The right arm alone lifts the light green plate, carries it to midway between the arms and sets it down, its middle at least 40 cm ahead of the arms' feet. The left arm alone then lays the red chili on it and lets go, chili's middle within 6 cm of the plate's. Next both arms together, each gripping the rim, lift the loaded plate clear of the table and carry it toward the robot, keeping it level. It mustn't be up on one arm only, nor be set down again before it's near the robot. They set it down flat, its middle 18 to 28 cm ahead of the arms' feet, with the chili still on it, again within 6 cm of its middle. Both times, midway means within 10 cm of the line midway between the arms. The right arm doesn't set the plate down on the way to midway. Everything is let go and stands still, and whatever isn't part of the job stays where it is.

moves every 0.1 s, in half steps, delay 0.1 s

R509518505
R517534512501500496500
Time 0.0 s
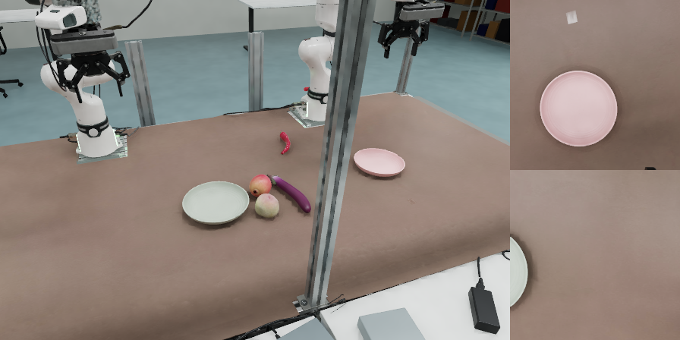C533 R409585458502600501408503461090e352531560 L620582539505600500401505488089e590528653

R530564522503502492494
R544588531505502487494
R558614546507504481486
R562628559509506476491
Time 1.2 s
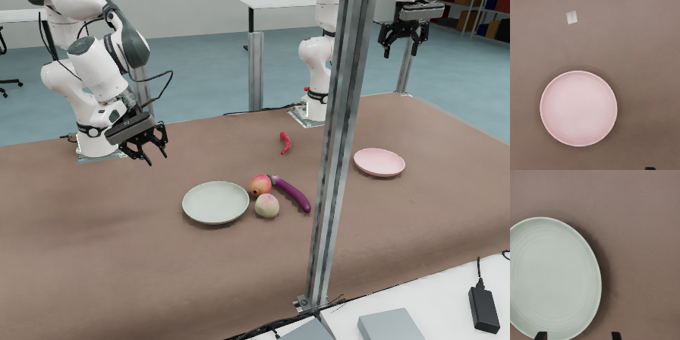C533 R433638475535593514413538469046e354531560 L620582539505600500401505488089e590528653

R543638533506504479488
R536628524504502484495
R525602513499502491493
R519580507498500493500
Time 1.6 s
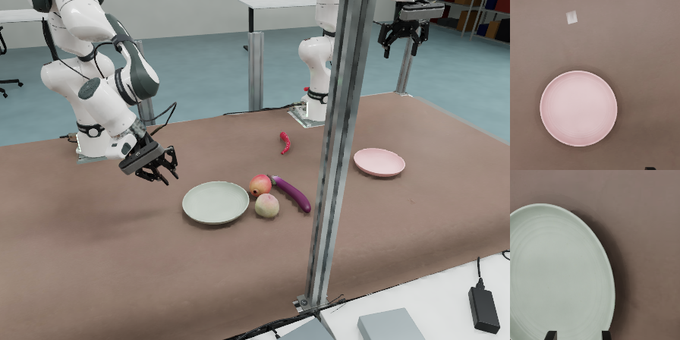C533 R439660480544588517416547472033e360535554 L620582539505600500401505488089e590528653

R514544503
R510516502
R507498498
R510490497
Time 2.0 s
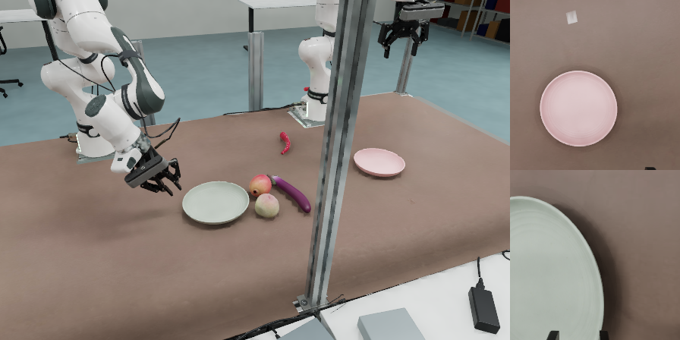C533 R440669481544588517416547472030e363538549 L620582539505600500401505488089e590528653

R510490497
R510490497
R510490497
R510490497
R507490498
R503492499
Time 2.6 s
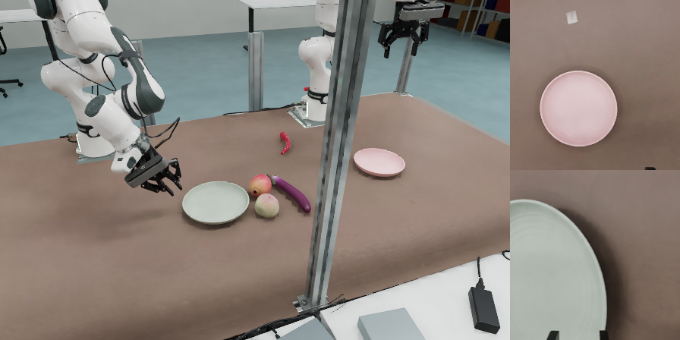C533 R441669481546587516417548472030e363538549 L620582539505600500401505488089e590528653

R500494500
R499494502
R499494502
R499494502
R499494502
R499494502
R497494501
R497496501
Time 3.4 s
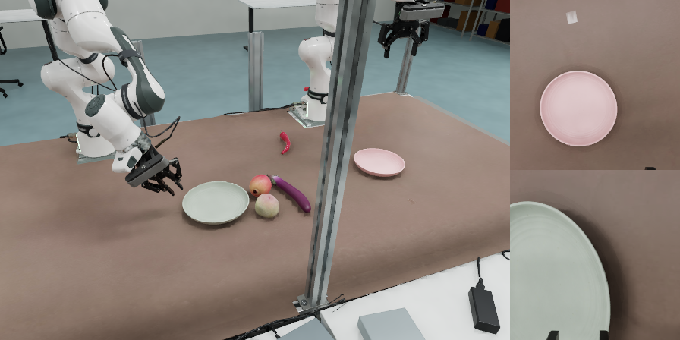C533 R441668481546587516417549472030e363538549 L620582539505600500401505488089e590528653

R497498501
R497500503
R495500502
R495500502
R495518502
R494536504
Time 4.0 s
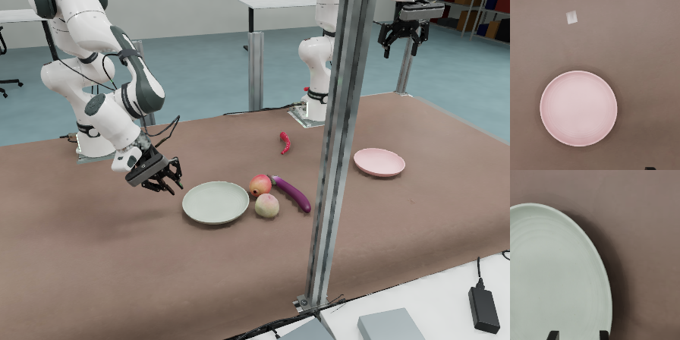C533 R442668480547587516418549472030e363538549 L620582539505600500401505488089e590528653

R494562504
R496588505
R502598505
R511598506
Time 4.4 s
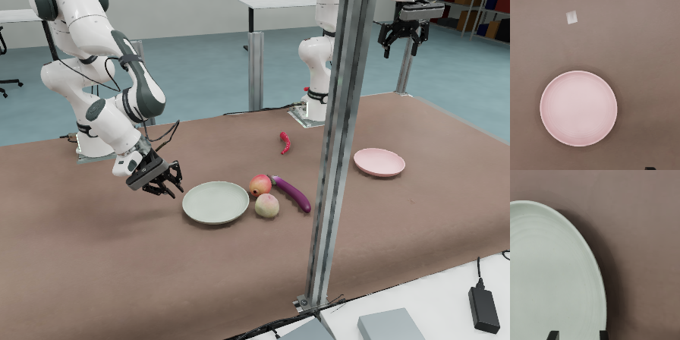C533 R441673481547587515418550471030e365540548 L620582539505600500401505488089e590528653

R516582504
R522562499
R523548496
R521542495
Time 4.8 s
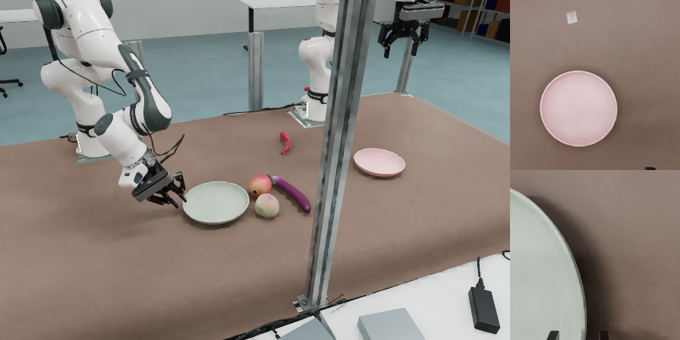C533 R443683483546587516417549472030e368544543 L620582539505600500401505488089e590528653

R517532494
R511526493
R509520493
R506516494
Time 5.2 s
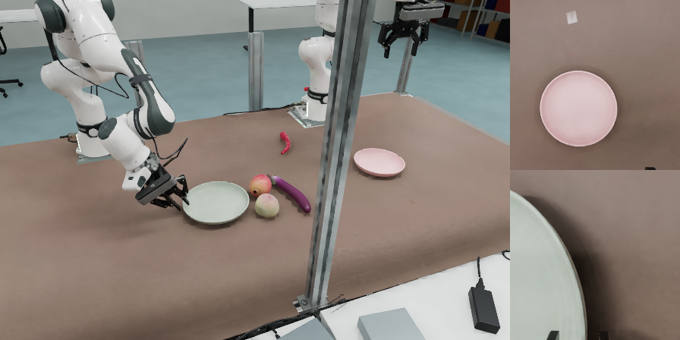C533 R444686483546587516418549472030e370546542 L620582539505600500401505488089e590528653

R506516494
R504516495
R504516495
R504518495
R504518495
R504518495
R504518495
R504518495
R504516495
R504512495
R503506497
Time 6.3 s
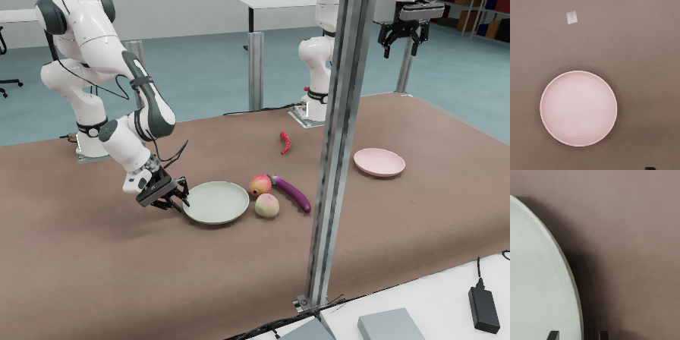C533 R445688483546587516418549472030e370547541 L620582539505600500401505488089e590528653

hold
hold
R499496502
R499496502
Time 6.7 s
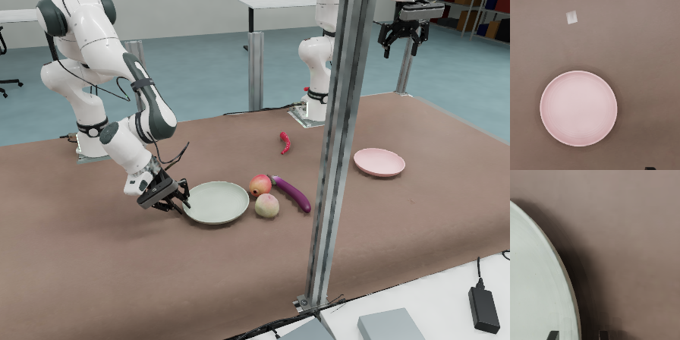C533 R445689482546587516418549472030e371548540 L620582539505600500401505488089e590528653

R497496501
R497496501
R497496501
R497496501
R497496501
R497496501
R497496501500500500470
R499496504500500500470
R499496504500500500470
R499496504500500500485
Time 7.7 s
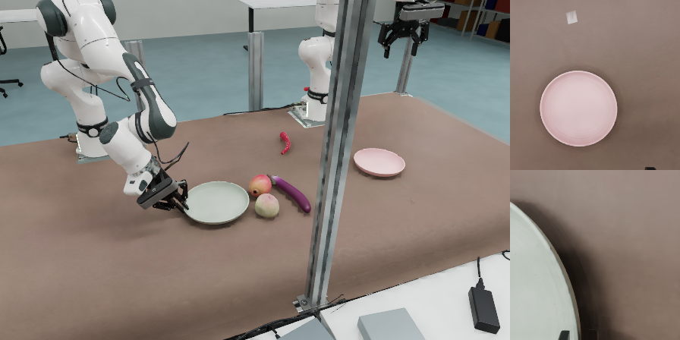C533 R445689482546587516418549472010e371548540 L620582539505600500401505488089e589528653

R499496504
R499496504
R497496503
R499496504
R497496503
R497496503
R497496503
R497486503 L487510512
R497476503 L472520524
R496462505 L449538545
R493452508 L430550564497498501500
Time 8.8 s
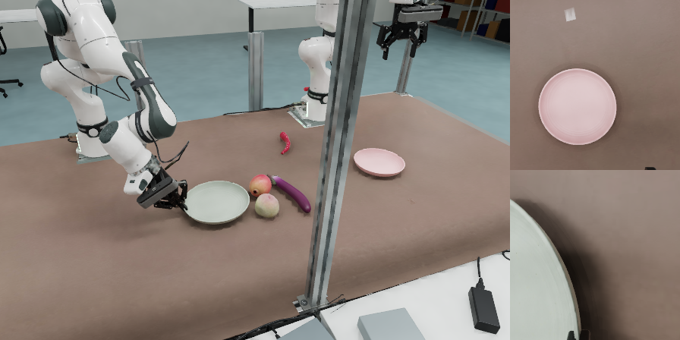C533 R446687482547587515418549471005e370547540 L619584540505600501401505489089e589527654

R491440514 L406562589497494501494
R487430519505498504496 L390572609495494502494
R486422533505494504496 L381580623495492502490
R484420545504490506496 L379586628493492502500
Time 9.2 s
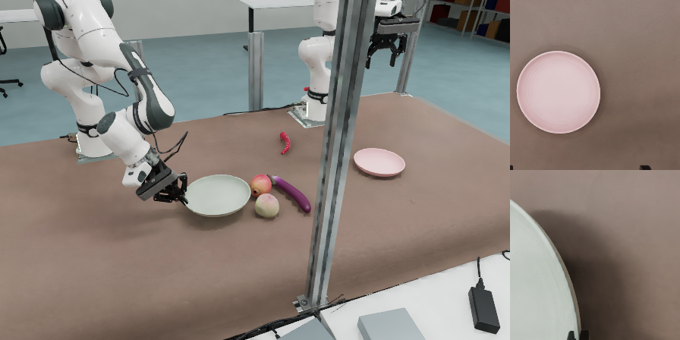C533 R447679482549586514419551470005e368544544 L606594549505600503401505488083e585526664

R484432567504488508496 L380588631493492502492
R486448586505486508496 L383590630493492502495
R491470601505486510496 L386590627493490502491
R495488609503484510496 L387588623493490502495
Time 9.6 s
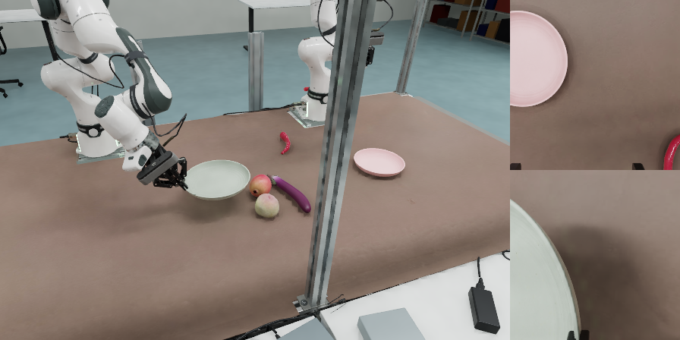C533 R447669489548586518422552465005e364538551 L588608566504600503401504486075e579527681

R497506607503486510496 L389588619493490502491
R498518599501486509496 L389586617493490502495
R497530578500490506496 L392586616493490502491
R499538561498492506496 L393586614493490502495
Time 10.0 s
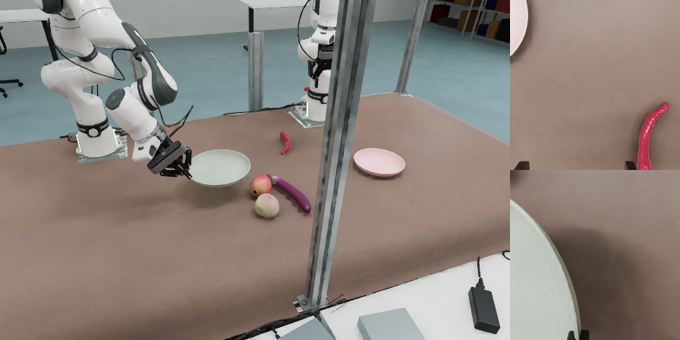C533 R448670504545586523423550460005e363535556 L569622583503600503401503483066e576530696

R501540543 L396590611491492501491
R504542529 L399594608491492501495
R506540517 L408600601491492501492
R509540510 L415606594493492502500
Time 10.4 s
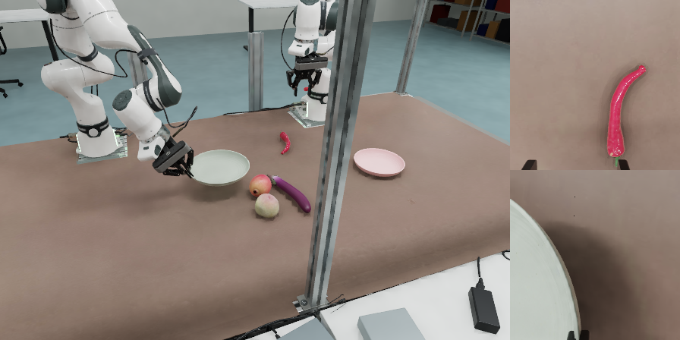C533 R447675511543587523424549458005e364535557 L551636599502600503402502481057e576535707

R509540505 L434606576493492502495
R511540504 L449606558493494502500
R512530502 L470592536496494501500
R513522500 L482582521
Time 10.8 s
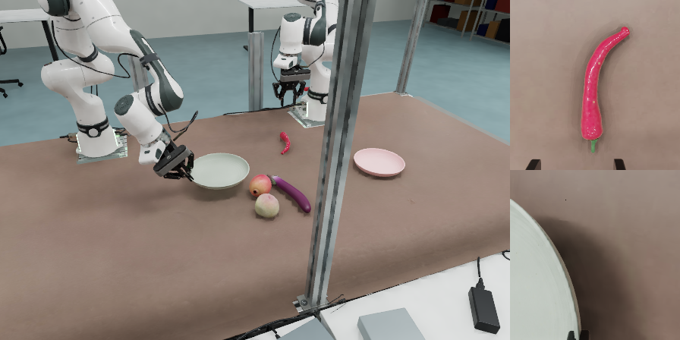C533 R447679512543587523423549458005e366536556 L540653611502600500402502480052e578536711

R513514498 L488554509
R514508497 L490532503503496503500
R516508497 L491514501503496503500
R516508497 L492506499
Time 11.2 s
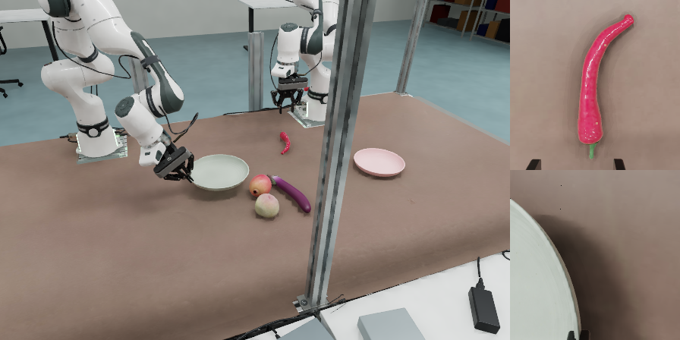C533 R446680512542587523423548458005e366537555 L539661613503600500402503479052e578534707

R516508497 L492500497
R516508497 L492498497
R516508497 L492498497
R514508497 L492498497
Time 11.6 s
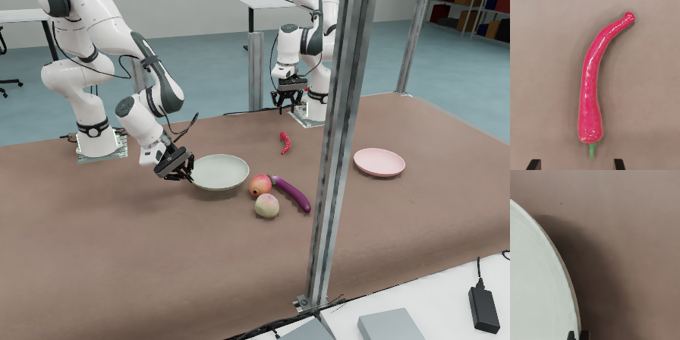C533 R447680512543587523423549458005e367537555 L539661613503600500402503479052e577534706

R510508497 L492498497
R506506496 L492498497
R499504496 L492498497
R498500495 L494500498
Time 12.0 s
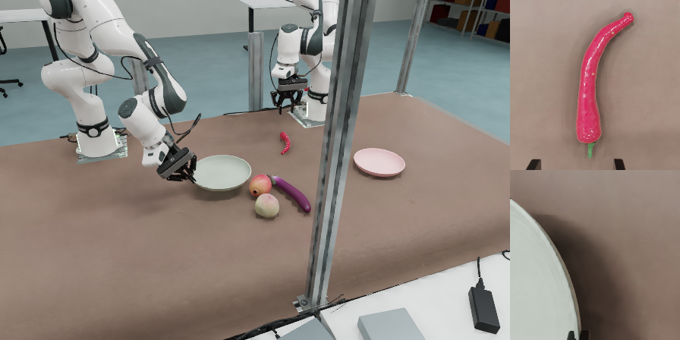C533 R449681513543587523424549458005e368538554 L539661613502600500402502479052e577534706

R498498495 L496500499
R497498497
R495498496
R495498496
R495498496
R495498496
R495498496
R496498499
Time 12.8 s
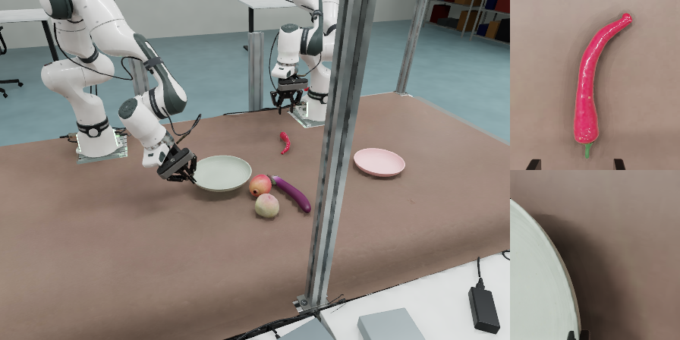C533 R449681512543587523424549458005e368538554 L539661613501600500403501478052e577534706

hold
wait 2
R499508502
R499518502
R499524502
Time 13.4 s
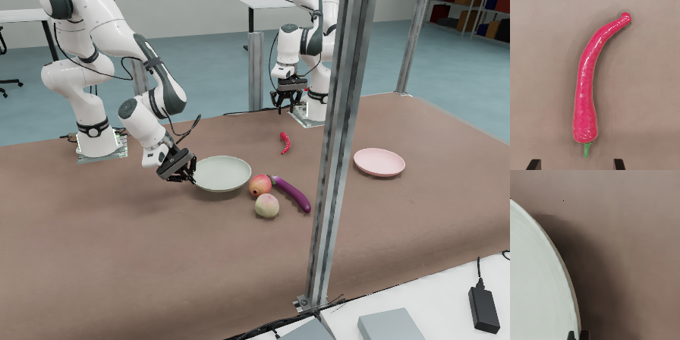C533 R448682512543587523424549458005e368538554 L538661613501600500402501478052e577534706

R498530499
R501530498
R503528497
R505524498
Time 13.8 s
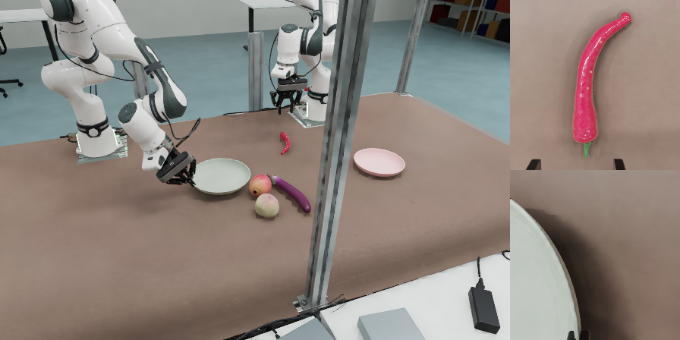C533 R448685512542587524424549458005e369540552 L538661613501600500402501478052e577534706

R505524498
R504516499
R504510499
R506506500
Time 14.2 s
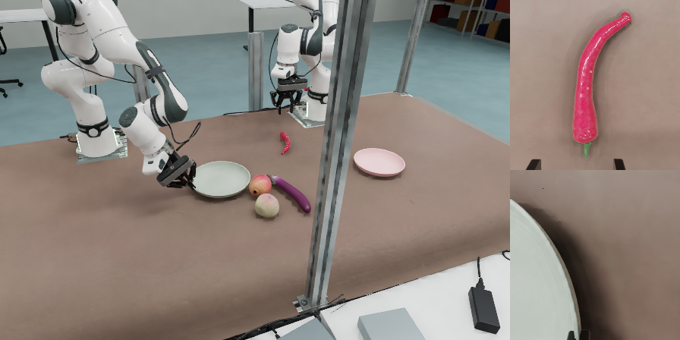C533 R448688512542587524423548458005e371541551 L538661613501600500402501478052e577534706

R506502500
R504502501
R504502501
R504502501
R504502501
R504502501
R504502501
R504502501
R503502503
hold
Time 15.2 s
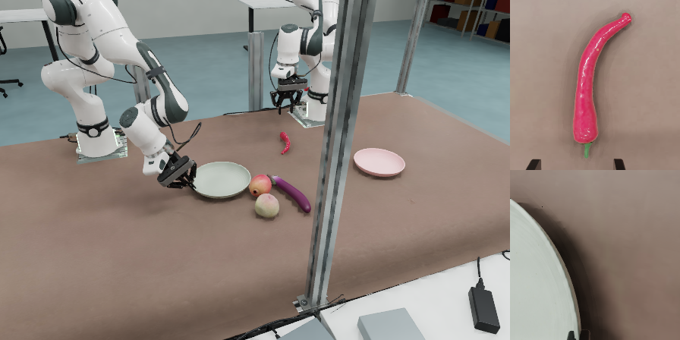C533 R448688512542588523423548458005e371541550 L538661613501600500403501478052e577534706

hold
hold
hold
R499502496 L502516490
R500502494 L504534482
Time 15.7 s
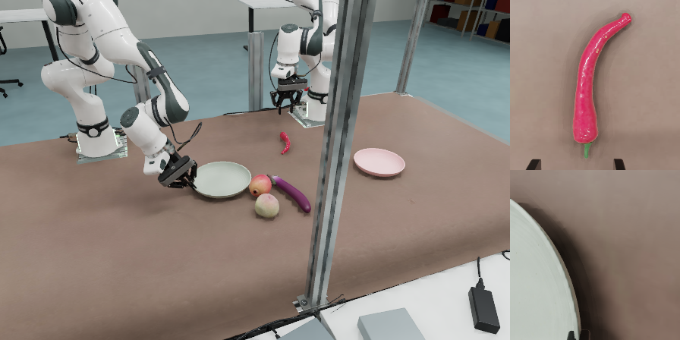C533 R448688512542588523423548458005e371541550 L538661613501600500403501478052e577533705

R500502494 L508562473
R501500492 L511584470
R498498493502500501526 L511602476504500501500
R496494492502500501526 L511612483506502500500
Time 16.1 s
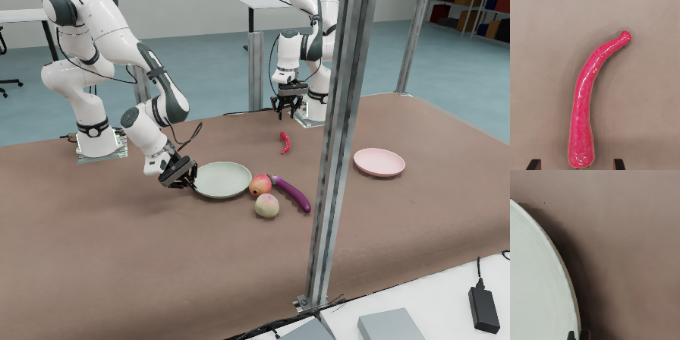C533 R449688512543587523424548458005e371542550 L539667608501600497403500476052e574531696

R490484492502500501526 L508612495506504500500
R484476490502500501515 L506608502507504498500
R474462490 L502590507506504500500
R465448490 L497572509506502500500
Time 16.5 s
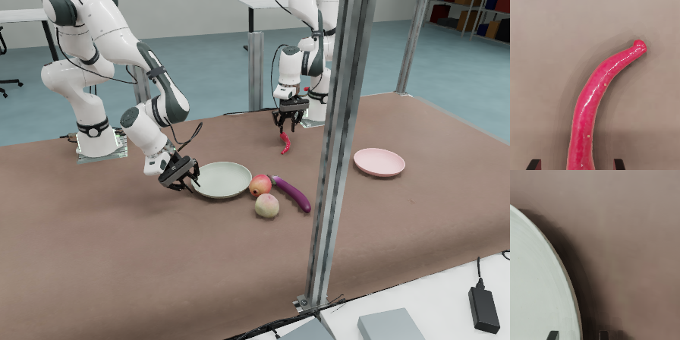C533 R449688510543587522424549458030e371541550 L541682605502600497403501476052e571527672

R455426488 L495556509
R443410488 L495546507
R437410492 L496530505
R434416499504500506500 L497518508
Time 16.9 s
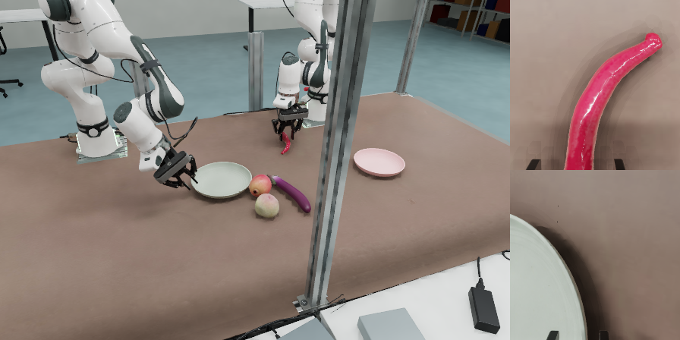C533 R448680506545586522425550457030e367539552 L540691605502600499403501475052e573528655

R442440509504500508500 L500510506
R451464516504500508500 L502504505
R459484519505500510500 L505502504499506497500
R465494521505500510500 L507502505
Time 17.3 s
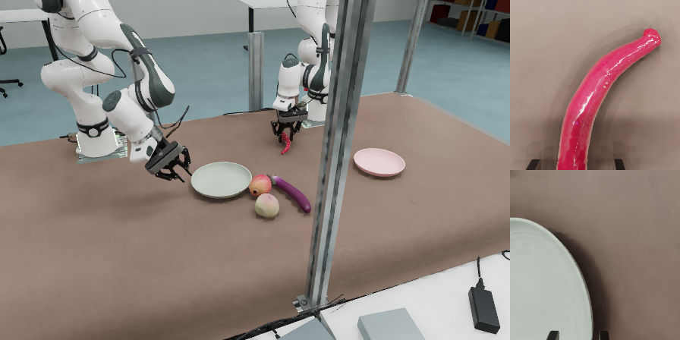C533 R444672504546586522426551457030e362535557 L539692605500600500403500475052e575529650

R466496517505500508500 L506502506
R469494516504500508500 L506502506
R469492514504500508500 L506502506
R471492515504500508500 L506502506
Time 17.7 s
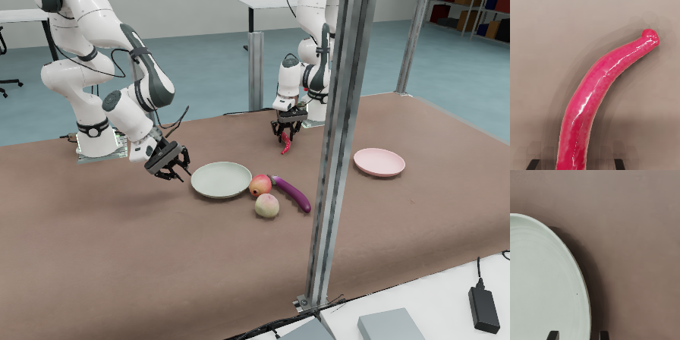C533 R444672505546586522425551457030e362535557 L539692605500600500403500475052e575529650

R472492513504500508500 L506502506
R472492513504500508500 L507502505
R472492513504500508500 L509502505
R472492513504500508500 L506502506
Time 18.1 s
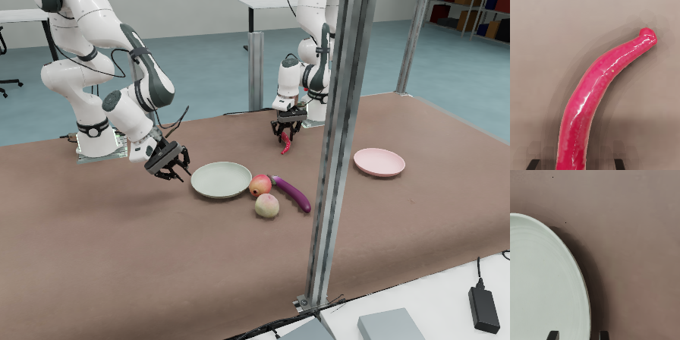C533 R444672505546586522425551457030e362534557 L539692605501600500403501477052e575529650

R472492513504500508500 L506502506
R474490512504500508500 L505502508
R479490510 L505502508
R487492506 L505502508
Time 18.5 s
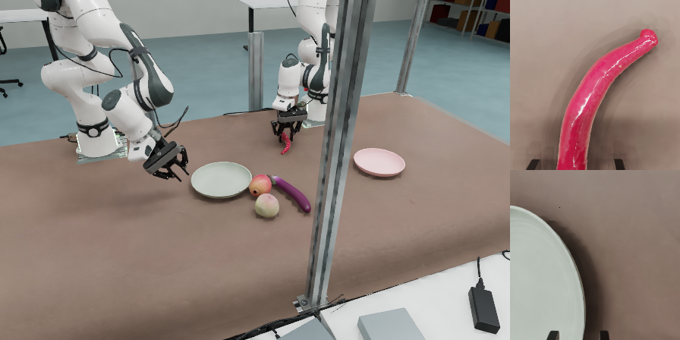C533 R441672506543587523424549458030e361534558 L539692605501600500403501477052e575529650

R492496504 L505502508
R495498502 L505502508
R495500502 L504502506
L504502506
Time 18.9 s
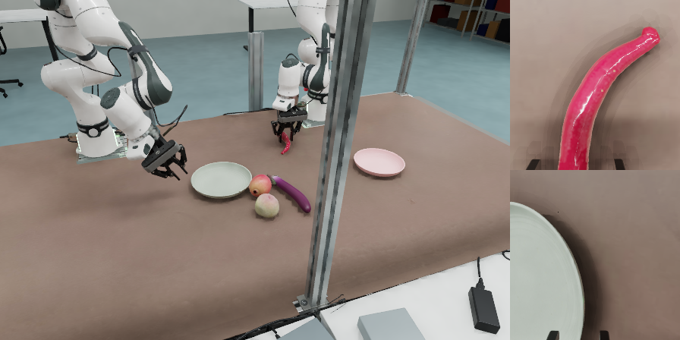C533 R440671507543587524423549458030e361533559 L540692606501600500403501477052e575529650

hold
hold
hold
hold
L501500498497500501460
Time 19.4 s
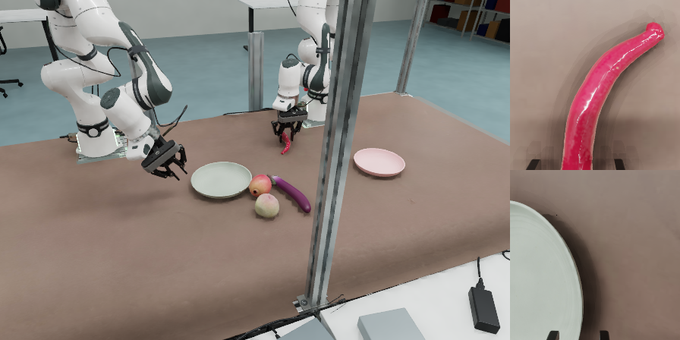C533 R440671507542587524423549458030e361533559 L540692606501600500403501477052e575529650

L501500498497500501460
L501500498500500500460
L500500500500500500467
L500498500500500500480
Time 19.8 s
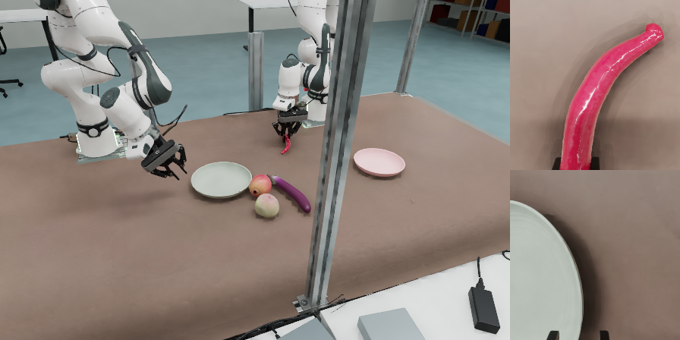C533 R440671507542587524423549458030e360533559 L540692606501600500403501477020e575529650

L500498500500500500480
L500498500500500500480
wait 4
L499484497
L499468497
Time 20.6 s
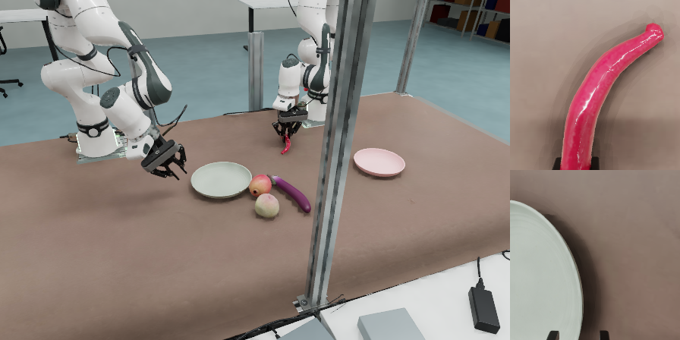C533 R440671507542587524423549458030e360533559 L540692606501600500403501477020e574529651

L500444494
L505422485498502495490
L491396465494504494490
L474378450493504495490
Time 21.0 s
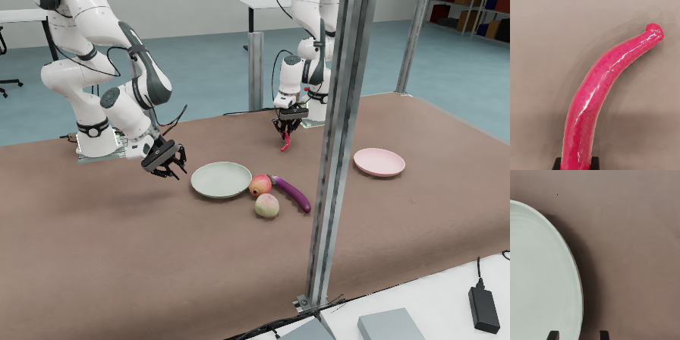C533 R440671507542587524423549458030e360533559 L539687607499600503403500476020e571528661

L445392418495502496490
L421414395
L404450378500496500490
L395480368504492501490
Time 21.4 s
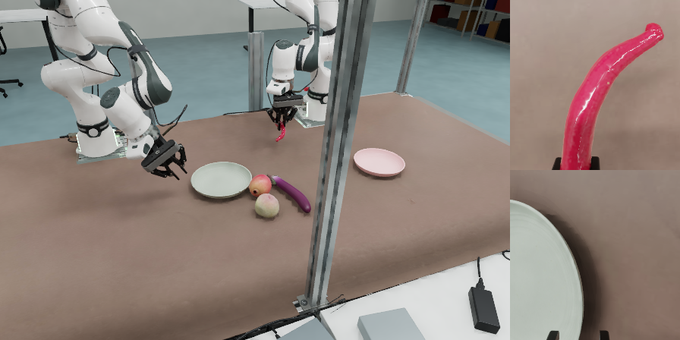C533 R440671507542587524423549458030e360533559 L532672597503600497403502478020e569528674

L383502364511486506490
L373512362513484511490
L368516359516482514490
L374520356514482514490
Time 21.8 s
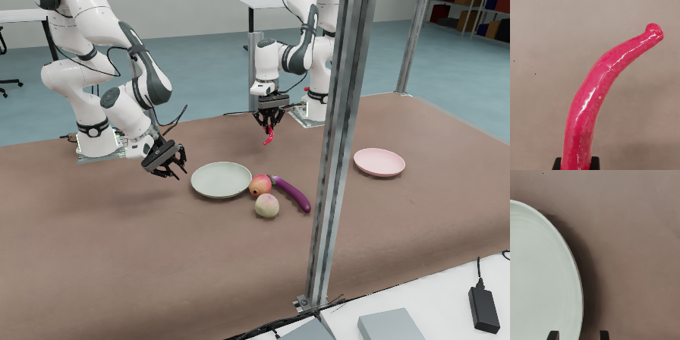C533 R440671507542587524423549458030e360533559 L517669579505600493403504474020e573529653

L382522357512482509490
L386520356509482503490
L389516355507484498490
L392514352503484497490
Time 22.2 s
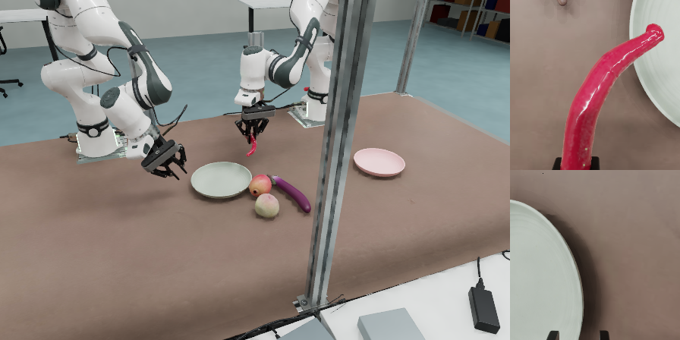C533 R440671507542587524423549458030e360533559 L499669561499600498406499467020e576540626

L397520350502486494490
L402530347502488494490
L420560364502490494490
L437586379502492494490
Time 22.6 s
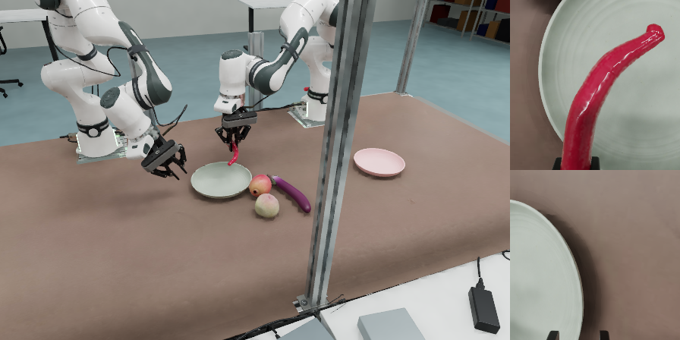C533 R440671507542587524423549458030e360533559 L482668543499600499407499463020e568553613

L463604408502492494490
L485608431502494494490
L502590448500494494490
L511570457498496493490
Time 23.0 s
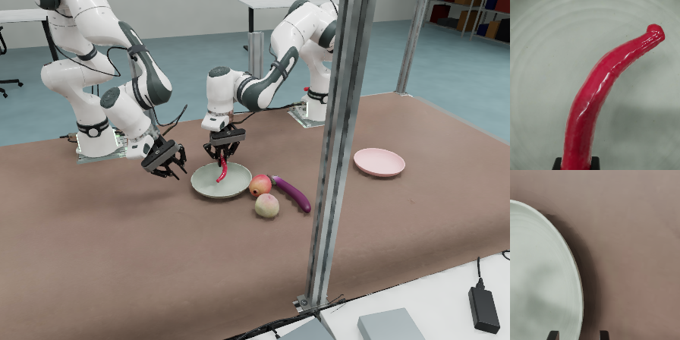C533 R440671507542587524423549458030e360533559 L473680534499600501408499461020e560568604

L516550463496496494490
L517542466496498494490
L516542468494498494490
L515546469494498494490
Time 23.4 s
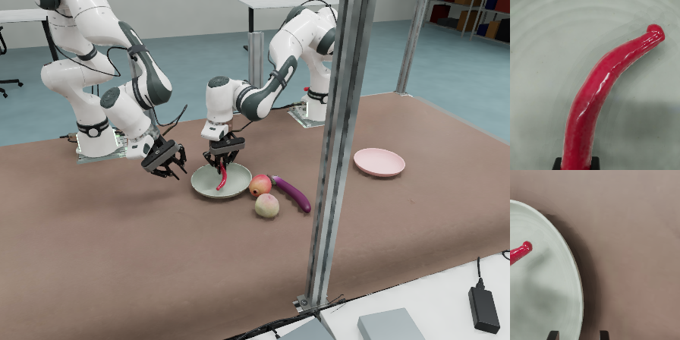C533 R440671507542587524423549458030e360533559 L473685533499600502408500461020e558573602

L513542469496498494490
L513536471496498494490
L515530469496498494490
L517526470496498494490
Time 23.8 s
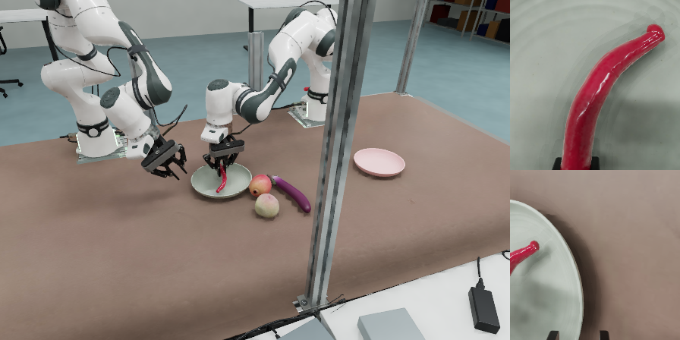C533 R440671507542587524423549458030e360533559 L473688533499600502408500461020e558574602

L517524470496498494490
L518524473496498494490
L518524473496498494490
L518524473496498494490
L518524473496498494490
L518524473496498494490
L515522478498496495490
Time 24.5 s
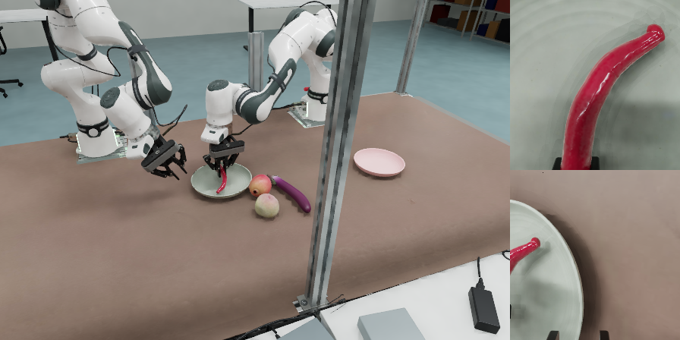C533 R440671507542587524423549458030e360533559 L474688531500600501408500461020e557575602

L507518486
L502510494
L503504497
L505502498
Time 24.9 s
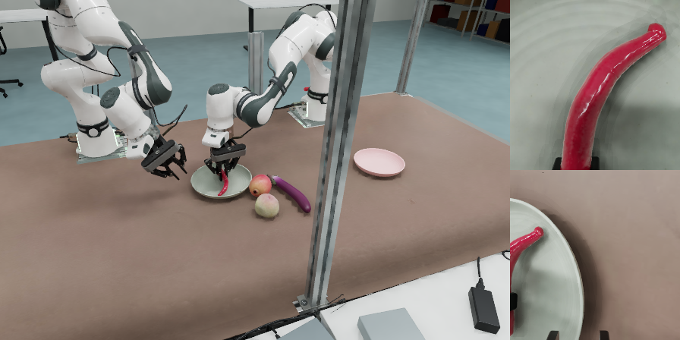C533 R440671507542587524423549458030e360533559 L474690529500600500408501460020e557577601

L504502499
L504502499
L504502499
L504502499
L504502499
L504502499
L504502499
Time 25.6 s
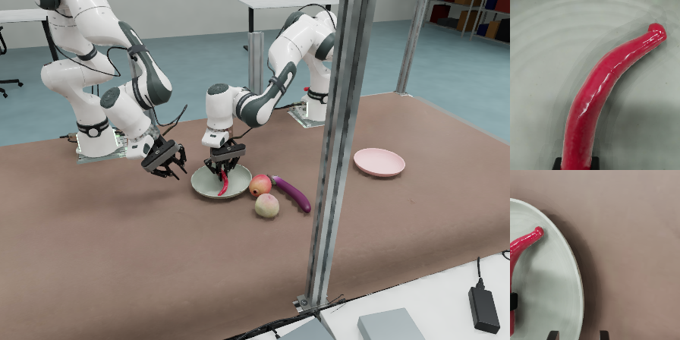C533 R440671507542587524423549458030e360533559 L474691529501600500408501460020e557577601

L504502499
L504502499
L504502499
L504498499500500500524
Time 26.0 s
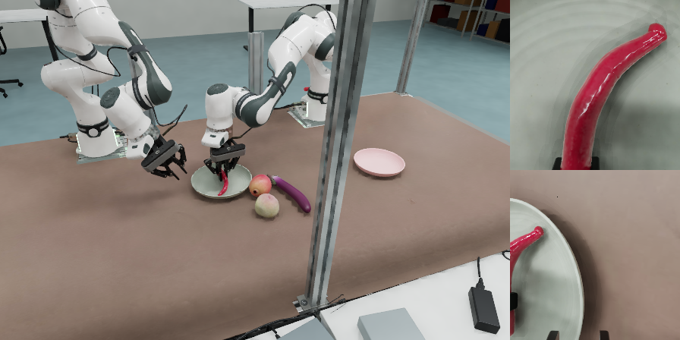C533 R440671507542587524423549458030e360533559 L474691529501600500408501460020e557577601

L503494499500500500524
L502486501500500500524
L500478500499502502515
L497468503
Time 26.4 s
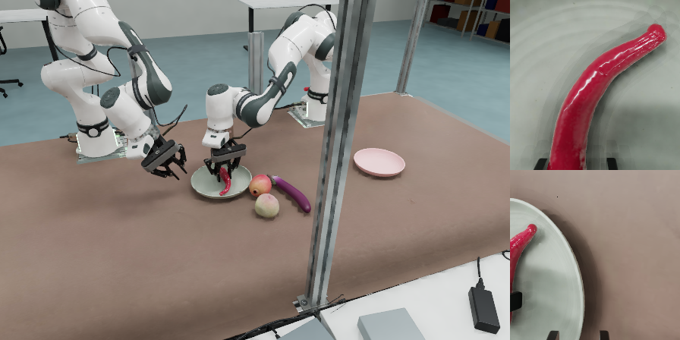C533 R440671507542587524423549458030e360533559 L475691528502600500409502459043e557577601

L496460505
L497444508
L498430510498502506500
L507416515495500513500
